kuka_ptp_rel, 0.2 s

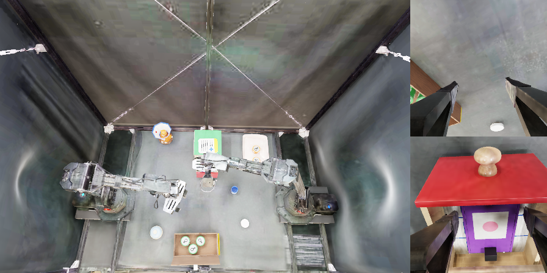R joints -17 28 -10 -6 70 -106, 169 -6 84, 11 0 -99, -1 100 0, 64. L joints 0 -3 31 -4 52 -156, -19 115 119, -8 -19 -98, 92 -38 0, 49. Camera -212 17 1258, 43 -1 -90, 1 -100 1

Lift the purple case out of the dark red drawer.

R: PTP_REL {A1 0.05, A2 -0.05, A3 0.08, A4 -0.03, A5 -0.12, A6 0.18}
R: GRIP(38.5)
L: GRIP(50.2)
